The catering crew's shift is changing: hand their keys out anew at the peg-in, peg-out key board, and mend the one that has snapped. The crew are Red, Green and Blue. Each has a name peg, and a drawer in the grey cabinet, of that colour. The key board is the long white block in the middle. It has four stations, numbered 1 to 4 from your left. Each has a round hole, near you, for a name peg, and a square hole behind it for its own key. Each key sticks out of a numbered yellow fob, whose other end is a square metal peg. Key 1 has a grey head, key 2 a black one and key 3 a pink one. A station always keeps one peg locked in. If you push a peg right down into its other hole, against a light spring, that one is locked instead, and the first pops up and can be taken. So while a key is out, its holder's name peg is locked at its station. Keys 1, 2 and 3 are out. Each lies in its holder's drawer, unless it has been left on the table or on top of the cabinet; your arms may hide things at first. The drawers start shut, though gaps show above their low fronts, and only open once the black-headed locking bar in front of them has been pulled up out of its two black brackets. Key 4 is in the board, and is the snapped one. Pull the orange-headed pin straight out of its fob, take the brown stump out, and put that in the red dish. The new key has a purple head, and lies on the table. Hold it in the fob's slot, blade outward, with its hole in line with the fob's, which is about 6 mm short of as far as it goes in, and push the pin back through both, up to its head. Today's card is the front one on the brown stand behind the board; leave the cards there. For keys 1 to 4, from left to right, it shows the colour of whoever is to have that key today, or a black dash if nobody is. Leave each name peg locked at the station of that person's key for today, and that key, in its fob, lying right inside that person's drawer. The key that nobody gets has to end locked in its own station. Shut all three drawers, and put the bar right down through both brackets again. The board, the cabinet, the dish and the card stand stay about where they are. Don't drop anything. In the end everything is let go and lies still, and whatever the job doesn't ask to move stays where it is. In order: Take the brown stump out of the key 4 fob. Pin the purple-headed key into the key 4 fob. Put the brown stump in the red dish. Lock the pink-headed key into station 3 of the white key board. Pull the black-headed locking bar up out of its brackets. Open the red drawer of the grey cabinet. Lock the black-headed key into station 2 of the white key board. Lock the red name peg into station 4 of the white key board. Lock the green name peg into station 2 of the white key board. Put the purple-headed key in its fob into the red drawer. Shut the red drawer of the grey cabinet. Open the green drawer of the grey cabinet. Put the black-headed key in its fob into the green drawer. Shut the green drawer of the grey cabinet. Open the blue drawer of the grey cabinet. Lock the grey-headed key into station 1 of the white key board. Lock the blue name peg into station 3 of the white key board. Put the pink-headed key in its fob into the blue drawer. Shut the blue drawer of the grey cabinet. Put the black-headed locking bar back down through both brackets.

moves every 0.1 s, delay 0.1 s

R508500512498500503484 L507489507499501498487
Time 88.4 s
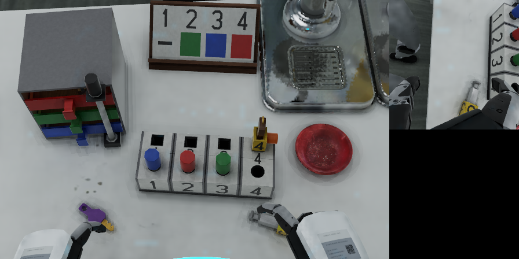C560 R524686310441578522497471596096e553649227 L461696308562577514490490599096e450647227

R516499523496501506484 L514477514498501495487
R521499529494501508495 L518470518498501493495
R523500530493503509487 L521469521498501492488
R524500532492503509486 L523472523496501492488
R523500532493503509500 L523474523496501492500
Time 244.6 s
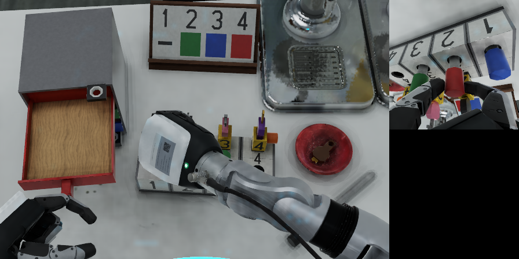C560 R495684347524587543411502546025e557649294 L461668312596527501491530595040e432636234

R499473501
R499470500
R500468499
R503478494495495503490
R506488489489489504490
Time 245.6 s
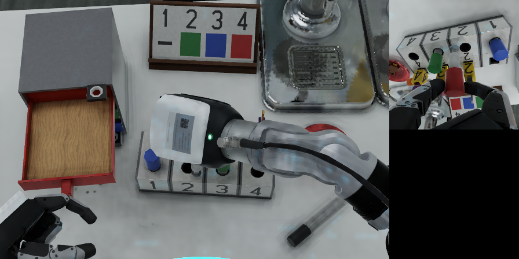C560 R499671343514593533405504531025e563637298 L461668312596527501491530595040e432636234

R503496495494494504490
R505495495492493504490
R504495495492493504490
R502496497494496504490
R500498498496498503490
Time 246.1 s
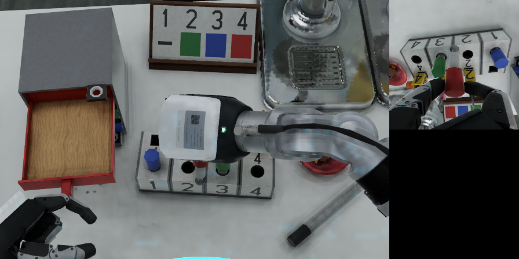C560 R500670341509596526402503521025e564634298 L461668312596527501491530595040e432636234

R499497499498500502490
R499497500
R498497500
R498497500
R499497500
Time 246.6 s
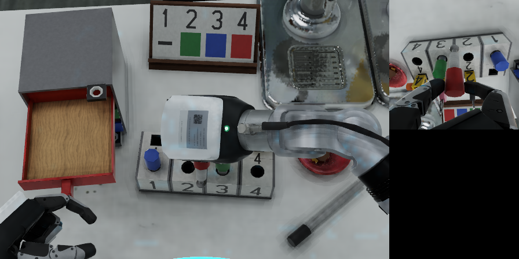C560 R501670340507597524402503520025e564633298 L461668312596527501491530595040e432636234

R499498501
R500498501
R500499501
hold
hold
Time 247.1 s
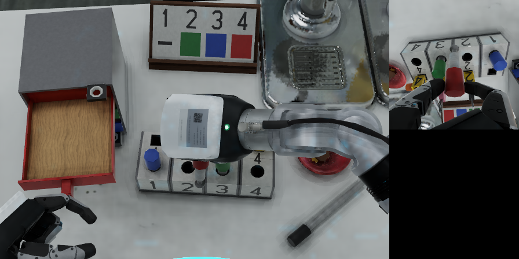C560 R500670340506597523402502521025e565633298 L461668312596527501491530595040e432636234

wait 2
R510501488503496500490
R520502477507493500490
R519501475508492500490
R519499480511488500490
R524499485513486500490
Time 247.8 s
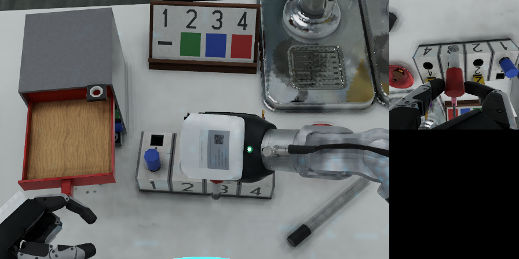C560 R507670334504595529401500515025e571633291 L461668312596527501491530595040e432636234

R532503501513487498490
R530503514513487498490
R522504517508491499490
R523507520506495498490
R518506519504496498490
